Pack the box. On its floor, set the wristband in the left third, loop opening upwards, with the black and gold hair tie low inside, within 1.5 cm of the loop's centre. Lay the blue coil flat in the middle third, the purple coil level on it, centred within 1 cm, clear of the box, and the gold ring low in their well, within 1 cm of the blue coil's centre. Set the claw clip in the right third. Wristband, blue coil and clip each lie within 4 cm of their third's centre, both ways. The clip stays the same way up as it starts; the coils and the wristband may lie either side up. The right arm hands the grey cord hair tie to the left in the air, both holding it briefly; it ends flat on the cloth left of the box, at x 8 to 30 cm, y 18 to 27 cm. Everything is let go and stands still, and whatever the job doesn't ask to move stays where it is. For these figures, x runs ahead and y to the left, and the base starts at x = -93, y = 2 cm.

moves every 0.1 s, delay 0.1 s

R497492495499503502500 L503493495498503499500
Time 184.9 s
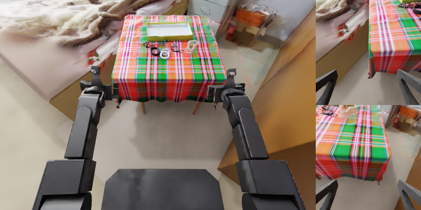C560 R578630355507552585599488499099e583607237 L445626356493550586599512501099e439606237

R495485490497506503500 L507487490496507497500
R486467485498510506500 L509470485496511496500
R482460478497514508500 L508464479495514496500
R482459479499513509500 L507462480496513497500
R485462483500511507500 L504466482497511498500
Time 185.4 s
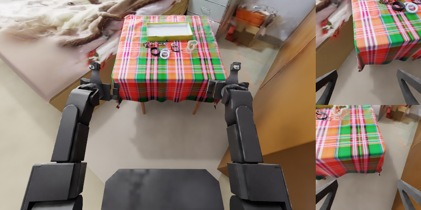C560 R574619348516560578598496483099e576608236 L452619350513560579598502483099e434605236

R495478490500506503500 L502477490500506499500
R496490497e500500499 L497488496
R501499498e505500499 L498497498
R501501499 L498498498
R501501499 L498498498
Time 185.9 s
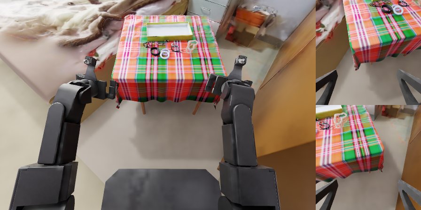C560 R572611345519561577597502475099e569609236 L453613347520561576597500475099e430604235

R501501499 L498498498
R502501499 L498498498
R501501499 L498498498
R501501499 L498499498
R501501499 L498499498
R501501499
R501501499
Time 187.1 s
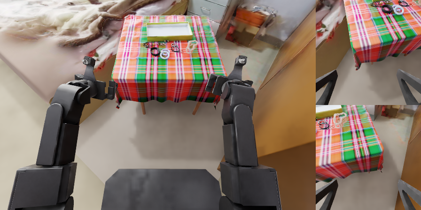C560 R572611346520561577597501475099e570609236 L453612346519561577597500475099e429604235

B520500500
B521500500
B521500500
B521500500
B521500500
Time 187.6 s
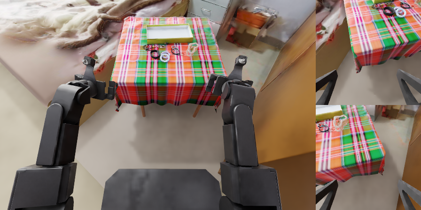C560 R569610343519561577597501475099e566608233 L449611343519561577597500476099e426603232

B520500500
B520501500
B520501500
B520501500
B521501500
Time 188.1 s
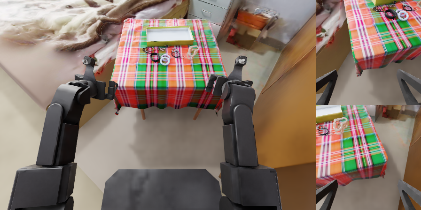C560 R565614340519561577597501475099e562612230 L445615340519561577597500476099e422607229

B521501500
B521501500
B521501500
B521501500
B520501500
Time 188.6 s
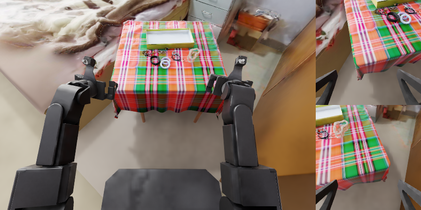C559 R566614346519561577597501476099e564612236 L446615346519561577597500476099e424607234

B520501500
B520501500
B520501500
B521501500
B521501500
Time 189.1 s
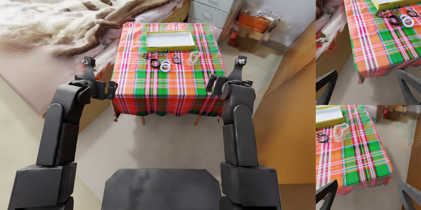C559 R563611342520561577597501475099e560609232 L443612343520561576597500475099e420604232

B521501500
B521501500
B520501500
B520501500
B520501500
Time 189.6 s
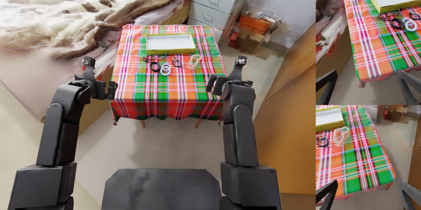C560 R571613342520561577597501475099e568611233 L451614344520561576597500475099e427606232

B520501500
B521501500
B521501500
B521501500
B521501500
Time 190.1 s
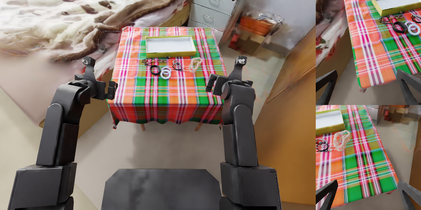C560 R567612344520561577597501475099e564610234 L447613345519561576597500475099e424604233

B520501500
B520501500
B520501500
B520501500
B521501500
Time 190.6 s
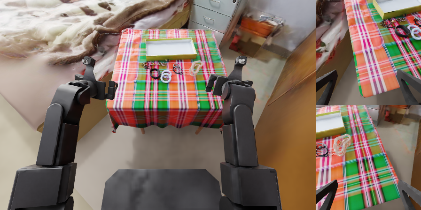C558 R567610345518561577597501477099e566608236 L447611344518561577597500477099e426603233

B521501500
B521501500
B521501500
B520501500
B520501500
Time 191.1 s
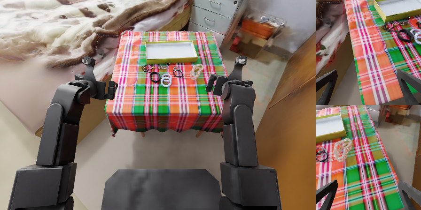C559 R565610343519561577597501476099e563608233 L445611343519561577597500476099e423603232

B520501500
B520501500
B521501500
B521501500
B521501500
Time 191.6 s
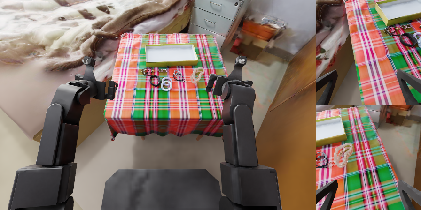C560 R569610341519561577597501476099e567608232 L449611341519561577597500476099e426602230

B521501500
B520501500
B520501500
B520501500
B520501500
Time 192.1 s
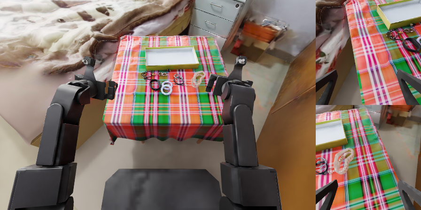C560 R566611341519561577597501476099e564609232 L447612341519561577597500476099e424604230

B521501500
B521501500
B521501500
B521501500
B520501500
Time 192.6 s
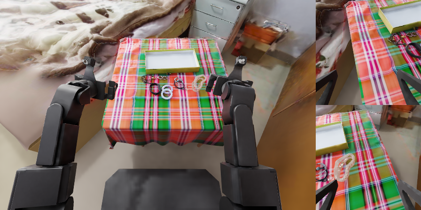C559 R568608345518561577597501477099e568606236 L449609344518561577597500477099e427600232

B520501500
B520501500
B520501500
B521501500
B521501500
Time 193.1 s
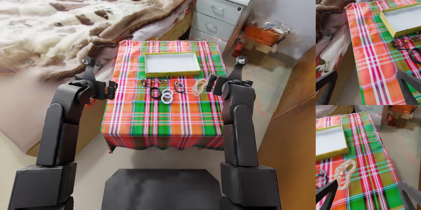C560 R566612341519561577597501475099e564610232 L447613342519561577597500476099e424605230

B521501500
B521501500
B520501500
B520501500
B520501500
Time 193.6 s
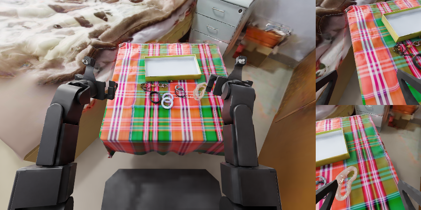C560 R566613342520561577597501475099e564611233 L447614343519561577597500475099e423606232

B520501500
B521501500
B521501500
B521501500
B521501500
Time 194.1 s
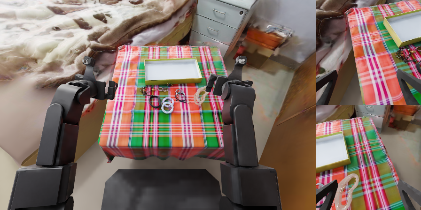C560 R567611345518561577597501477099e566609235 L447612343518561577597500477099e426604232

B520501500
B520501500
B520501500
B520501500
B521501500
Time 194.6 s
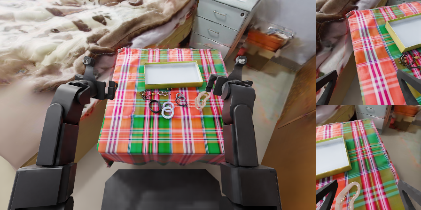C560 R565612341520561577597501475099e562610231 L445613342519561577597500475099e422605231

B521501500
B521501500
B521501500
B520501500
B515501500
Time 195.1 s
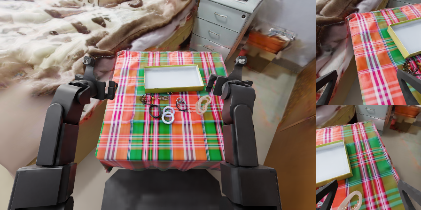C560 R566610344519561577597501475099e563609234 L446612345519561577597500475099e423603233

B510501500
B506501500
hold
hold
hold
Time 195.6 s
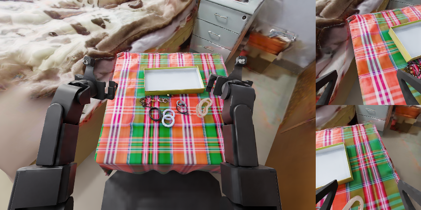C559 R567608340519561577597501475099e564606230 L447609340519561577597500476099e424601229

hold
R494501494496502501500
R488502489492504503500
R478500485490506505492
R468501483489507507492e480500508
R465501484489506508491e483500509
R471502485488505505495
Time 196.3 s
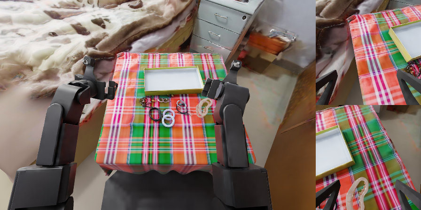C560 R560616333522577560594500465090e558610233 L447613342519561577597500476099e424605231

R480498494494504504500
R480502500497502505500
R487509499495503504500e498499508
R487512498494504503500e499499508
R489507502496500501500
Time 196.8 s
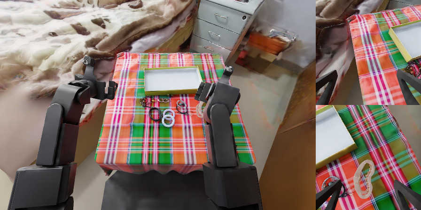C560 R554619327521585549590502457086e554610234 L447613342519561577597500476099e424605231

R497505504
R498505505
R499507504
R499508503e510500503
R499509502e512500503
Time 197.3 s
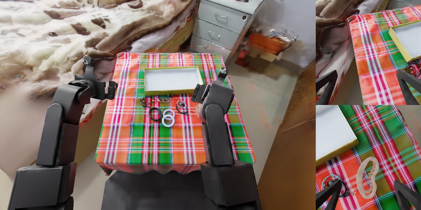C560 R551623327520587546590502457086e554610235 L447613342519561577597500476099e424605231

R502508502
R500508502
R499505502
R499503502
R499501502
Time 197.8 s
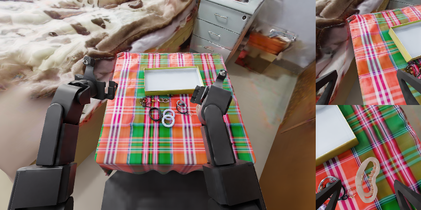C560 R552625327521587546590501457086e557610235 L447613342519561577597500476099e424605231

R499501502
hold
hold
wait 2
R500509500500500500495
R501517500500500500495
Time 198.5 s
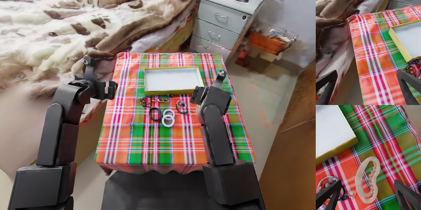C560 R552626328520586546590501457085e557610235 L447613342519561577597500476099e424605231

R502515498
R502515496e510500498
R503515496e512500498
R504516496
R502514496
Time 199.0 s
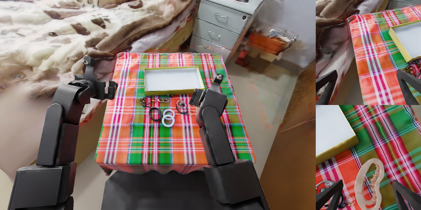C560 R552632329520586547590502457081e560610235 L447613342519561577597500476099e424605231

R500511496
R500510496e509499500
R500510496e511499500
R503509498
R503508498
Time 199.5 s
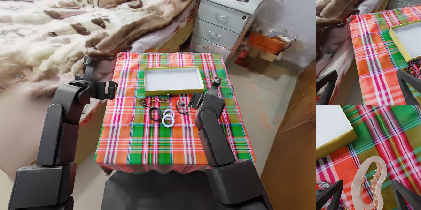C560 R551636328520586546590502457081e562610235 L447613342519561577597500476099e424605231

R501506498
R501504497
R501503497
R501502498
R501502497
R501502497
R501502498
R501502497
R501502498
R501502498
R501502497
R501502497
R501502497
R501502498500500500494
R501502497500500500494
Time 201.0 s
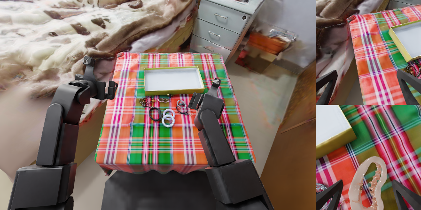C560 R552638329520586546590501457080e562610235 L447613342519561577597500476099e424605231

R501502497500500499489
R501501498500500499489
R500501498499500500489
R500501498499500500489
R501500499500500500489
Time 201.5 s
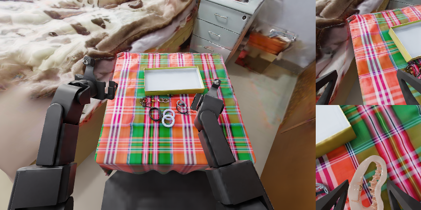C560 R551638328520586546591501457060e562610235 L447613342519561577597500476099e424605231

R501500499500500500489
R501500499500501499489
R501500499500501499489
R500500499500500500489
R500501499500500500494
